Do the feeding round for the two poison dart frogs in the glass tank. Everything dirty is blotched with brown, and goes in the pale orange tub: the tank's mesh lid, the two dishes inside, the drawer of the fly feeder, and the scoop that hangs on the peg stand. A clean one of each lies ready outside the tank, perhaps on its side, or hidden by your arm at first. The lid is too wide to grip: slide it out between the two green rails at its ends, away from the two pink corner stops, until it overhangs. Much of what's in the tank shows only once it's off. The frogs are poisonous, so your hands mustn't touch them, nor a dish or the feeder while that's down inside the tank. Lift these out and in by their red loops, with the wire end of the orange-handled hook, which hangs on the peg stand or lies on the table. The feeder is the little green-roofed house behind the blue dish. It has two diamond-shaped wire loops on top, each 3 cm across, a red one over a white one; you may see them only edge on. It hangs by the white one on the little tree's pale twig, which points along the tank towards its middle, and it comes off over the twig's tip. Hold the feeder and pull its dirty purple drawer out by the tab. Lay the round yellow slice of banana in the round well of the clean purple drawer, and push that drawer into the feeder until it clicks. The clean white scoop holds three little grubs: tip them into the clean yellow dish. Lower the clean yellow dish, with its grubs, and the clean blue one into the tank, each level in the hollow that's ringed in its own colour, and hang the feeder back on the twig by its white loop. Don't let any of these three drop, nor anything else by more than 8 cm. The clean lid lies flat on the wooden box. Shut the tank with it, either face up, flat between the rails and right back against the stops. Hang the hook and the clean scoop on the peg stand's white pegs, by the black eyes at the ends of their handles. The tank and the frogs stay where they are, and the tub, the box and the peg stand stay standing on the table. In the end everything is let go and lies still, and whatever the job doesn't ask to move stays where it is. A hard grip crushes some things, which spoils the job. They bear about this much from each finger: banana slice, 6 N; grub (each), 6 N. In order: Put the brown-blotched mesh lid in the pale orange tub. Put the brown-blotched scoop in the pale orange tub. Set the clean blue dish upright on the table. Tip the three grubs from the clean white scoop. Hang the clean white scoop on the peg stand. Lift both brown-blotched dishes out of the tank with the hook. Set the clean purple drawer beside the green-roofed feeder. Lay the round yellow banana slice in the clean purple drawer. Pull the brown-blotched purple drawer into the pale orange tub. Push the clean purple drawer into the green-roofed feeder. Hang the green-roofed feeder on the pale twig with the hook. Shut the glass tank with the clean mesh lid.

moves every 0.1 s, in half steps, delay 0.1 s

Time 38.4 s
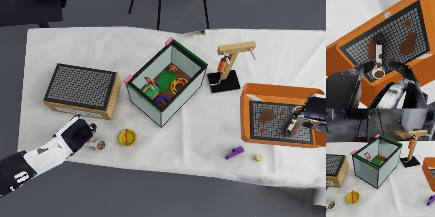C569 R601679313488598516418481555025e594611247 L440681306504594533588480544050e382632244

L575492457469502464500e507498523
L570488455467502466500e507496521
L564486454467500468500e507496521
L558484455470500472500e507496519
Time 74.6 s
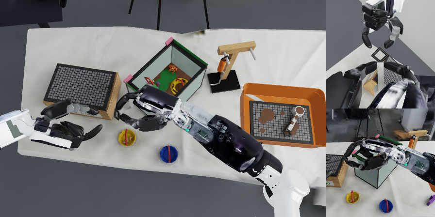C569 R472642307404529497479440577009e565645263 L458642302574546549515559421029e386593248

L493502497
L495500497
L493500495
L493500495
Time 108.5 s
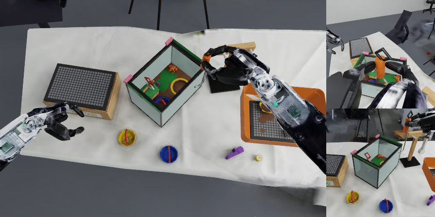C569 R522625333417533545549502587015e589620252 L441667308576564512486499599031e380627241

R421490499
R421490499500496500490
R429516498
R437540501500496502490
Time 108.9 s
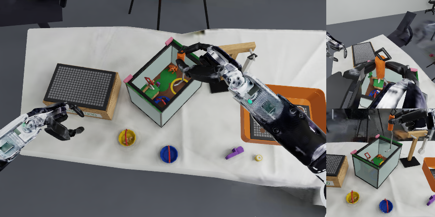C569 R507624333417533544547502588015e583623259 L441667308576564512486499599031e380627241

R464534501
R490546501
R505564505e501514496
R507582503e499520494
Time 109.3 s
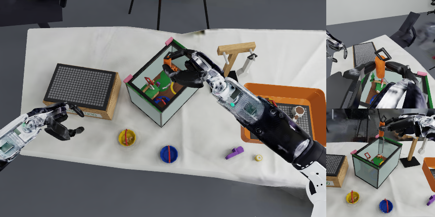C569 R501631334416532543546502589015e580626261 L441667308576564512486499599031e380627241

R507578503
R505580503
R502560502
R500550498
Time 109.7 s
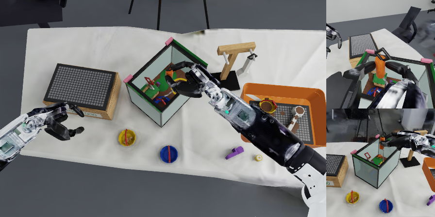C569 R503646335416533543546502589015e579631260 L441667308576564512486499599031e380627241

R500548498
R488534490
R477514483
R471504482
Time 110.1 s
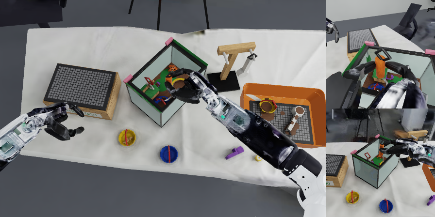C569 R502652334416533543546502589015e578634260 L441667308576564512486499599031e380627241

R473506482
R484490488
R495476495
R500462502
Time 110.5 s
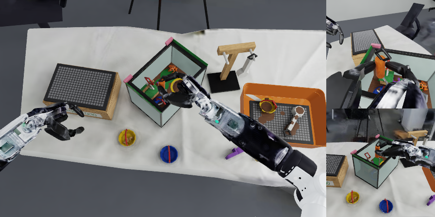C569 R498651331416533543546503589015e577634260 L441667308576564512486499599031e380627241

R502458502
R500444502
R500432502
R500426500
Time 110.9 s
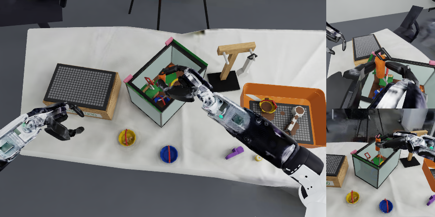C569 R498641331416533543546503589015e578631261 L441667308576564512486499599031e380627241

R500426500
R500426500
R500426500
R500426500
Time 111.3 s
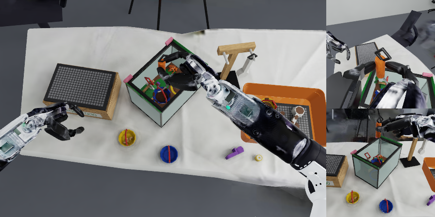C569 R498627331416533543546503589015e579624262 L441667308576564512486499599031e380627241

R500426500
R500438500e503448506
R500450502e503446504
R503472504
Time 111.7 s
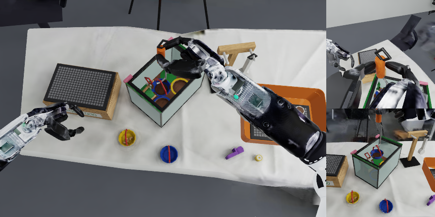C569 R498614331415533542546503589015e579617264 L441667308576564512486499599031e380627241

R500490502
hold
hold
hold
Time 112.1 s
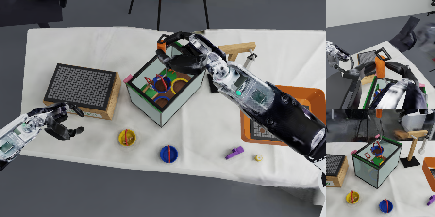C569 R498611331416533543546502589015e580614263 L441667308576564512486499599031e380627241

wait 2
R523504495
R545506487500498498490
R565510487
R573512485
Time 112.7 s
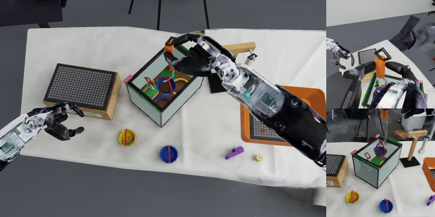C569 R504611330415533542545502589015e583613260 L441667308576564512486499599031e380627241

R575516485e543478449
R572516483e539478448
R572516483498500498490
R572518483
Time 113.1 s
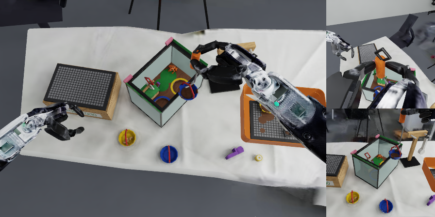C569 R518614326415533541544502590015e591609251 L441667308576564512486499599031e380627241

R547514491
R547516491
R559518485
R572524483
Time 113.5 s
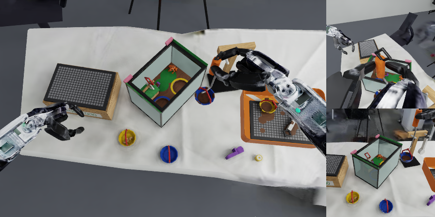C569 R528616324415533541544502590015e595608243 L441667308576564512486499599031e380627241

R545516489
R545518491498500498490
R557520486
R575526485
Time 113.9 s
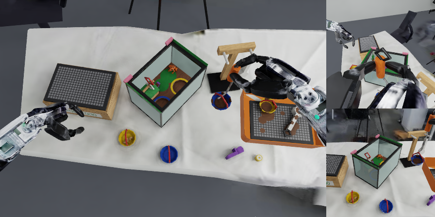C569 R539619321415534540543502590015e598606237 L441667308576564512486499599031e380627241

R547518489
R545522489
R555526486
R570532484
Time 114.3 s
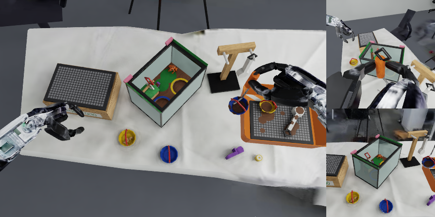C569 R548622319415534540543502590015e600605232 L441667308576564512486499599031e380627241

R543520490
R543522490
R555528486500498500490
R570536484
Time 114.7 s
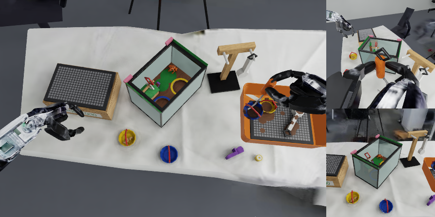C569 R560627316415534540543502590015e601605227 L441667308576564512486499599031e380627241

R543524490
R539526490
R551534487
R562544483
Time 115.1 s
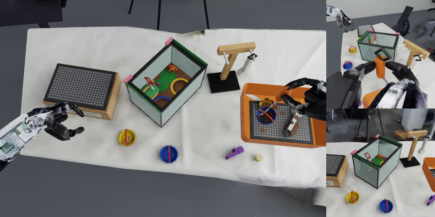C569 R570632314415534540543502590015e601605225 L441667308576564512486499599032e380627241

R537530489
R514544496
R502564498
R500556498
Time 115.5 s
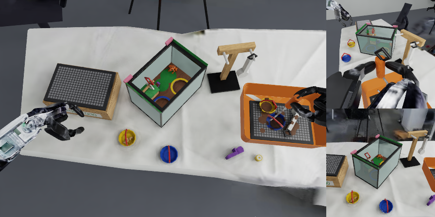C569 R577640313415534540543502590015e602607225 L441667308576564512486499599032e380627241

R500540498
R500536500
R502542502
R507540503
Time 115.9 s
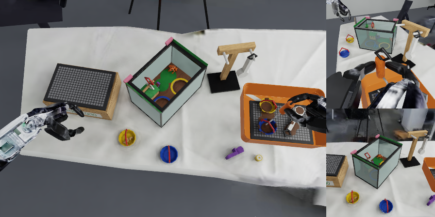C569 R577648313415534540543502590015e601611227 L441667308576564512486499599032e380627241

R520526513
R533512521
R536502527
R532498528
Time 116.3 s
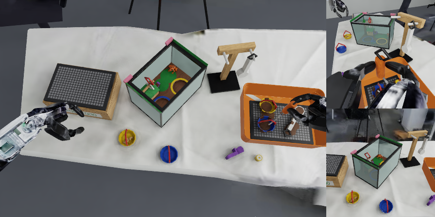C569 R583652315415535540544503590015e600615230 L441667308576564512486499599032e380627241

R517482518
R501464508
R498444502
R500432500
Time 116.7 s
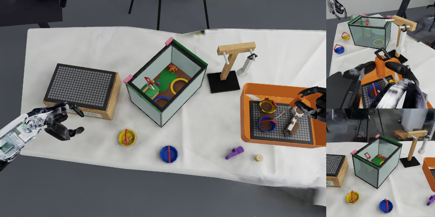C569 R586648318415534540543503590015e599615233 L441667308576564512486499599032e380627241

R500440500
R500456500
R498478500
R498490500
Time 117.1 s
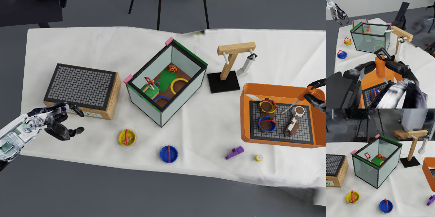C569 R586638318415534540544503590015e600611231 L441667308576564512486499599032e380627241

hold
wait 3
R477502491
R451504485
R438510477
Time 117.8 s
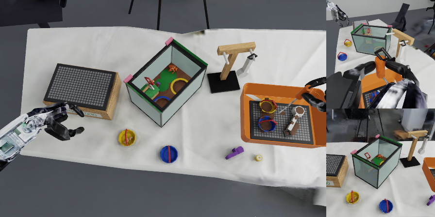C569 R582637318415534540543502590015e600610230 L441667308576564512486499599032e380627241

R436512475
R434512475
R459510484
R459510484498502500490
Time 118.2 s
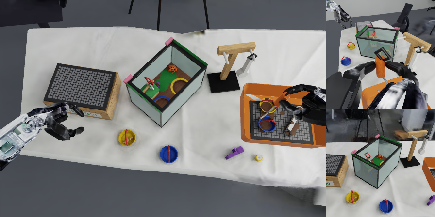C569 R570638314415534540543502590015e601607226 L441667308576564512486499599032e380627241

R445510480
R431512474
R457510482
R457508482498502500490
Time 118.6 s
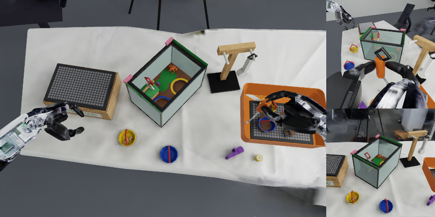C569 R558639310415534541544502590015e602606224 L441667308576564512486499599032e380627241

R445510480
R432512476
R455508484
R453508483
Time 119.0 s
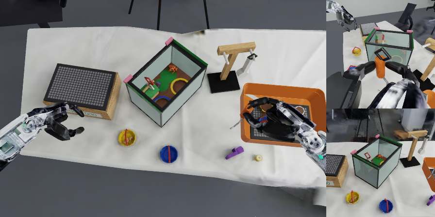C569 R548640307416534542546502589015e602606223 L441667308576564512486499599032e380627241

R439510481500502502490
R426510476
R451508483
R453508483
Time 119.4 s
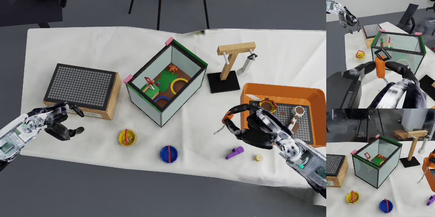C569 R537641303416534543546502589015e601608225 L441667308576564512486499599032e380627241

R441508480
R426508476498500502490
R449506485
R453504485
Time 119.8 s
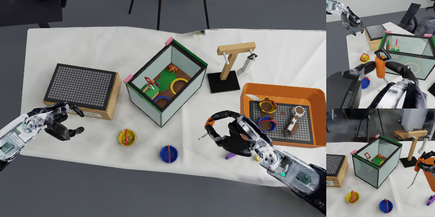C569 R526643300417534544547503588015e601611229 L441667308576564512486499599032e380627241

R449506485
R447504481
R458504486500500502490
R466504489
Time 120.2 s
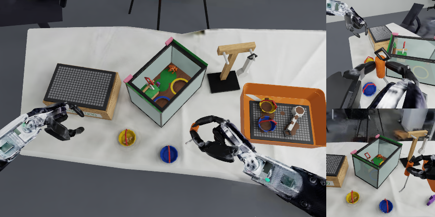C569 R517643297417533544548503588015e600616233 L441667308576564512486499599032e380627241

R481504493
R483502494
R483502494
R481502493
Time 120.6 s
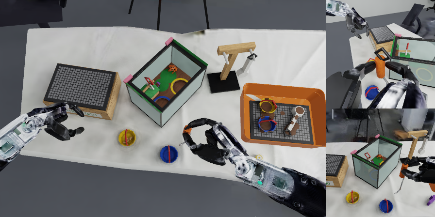C569 R513644296417533545548503588015e599618235 L441667308576564512486499599032e380627241

R485502494
R485502494
R485502496
R485502496
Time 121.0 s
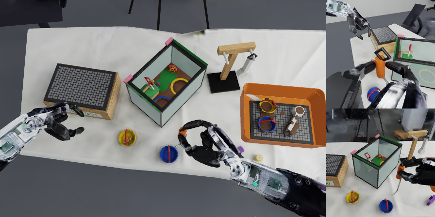C569 R510644295417533545548503588015e598620236 L441667308576564512486499599032e380627241

R487502496
R491502495
R495502497
hold
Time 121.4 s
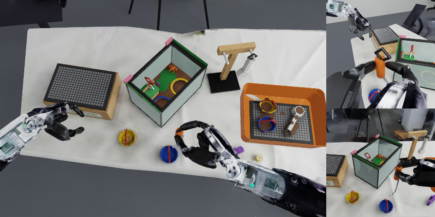C569 R508644294417533545548503588015e597621238 L441667308576564512486499599032e380627241

hold
R498524498
R498546498500496500490
R500554498
R502552500
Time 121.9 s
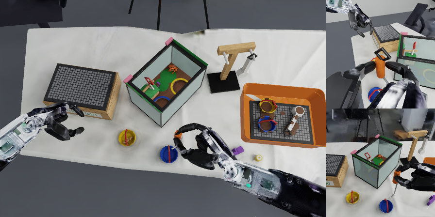C569 R508649294416533543547502589015e597623238 L441667308576564512486499599032e380627241

R489532492
R477512483
R473500480
R475502481
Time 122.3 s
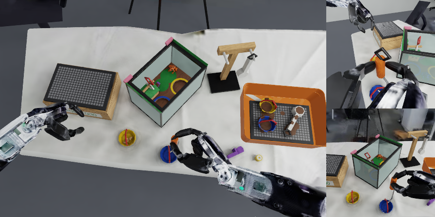C569 R505654292416533543547502588015e595627239 L441667308576564512486499599032e380627241

R484488488
R495474497
R502464502e505498491
R505462503e505498491
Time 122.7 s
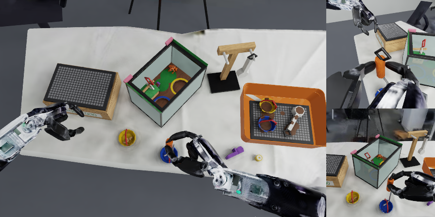C569 R503651291416533543546503589015e595627240 L441667308576564512486499599032e380627241

R502454502
R502444502
R502446500
R502456500
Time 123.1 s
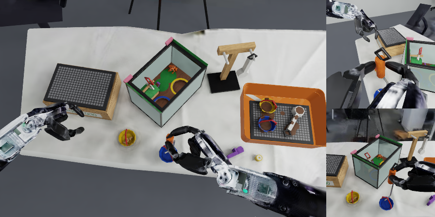C569 R503642291416533542546504589015e596626239 L441667308576564512486499599032e380627241

R502476502
R500492502
hold
hold
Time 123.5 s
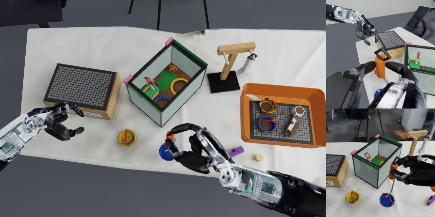C569 R503637291416533543546503589015e596623239 L441667308576564512486499599032e380627241

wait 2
R511480508
R525460517
R534438538500498498490
R536424551
R525418571
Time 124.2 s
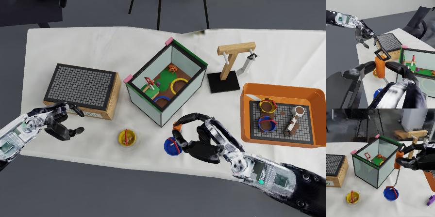C569 R507629295415534540545505589015e597618239 L441667308576564512486499599032e380627241

R510424581504500499490
R491442576e474468554
R482458567502498500490e471470553
R479466562
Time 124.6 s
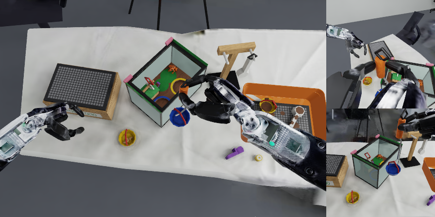C569 R509616311415534541545504589015e594612246 L441667308576564512486499599032e380627241

R470474561
R465484562500496500490
R461488562e455482553
R462508556e458486545
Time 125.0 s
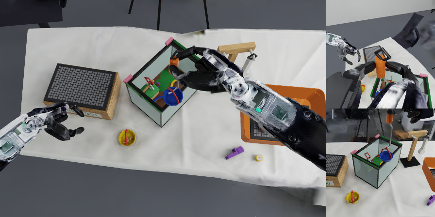C569 R504612324415535540544504590015e586610257 L441667308576564512486499599032e380627241

R463528548
R477554526
R491564505
R500574500
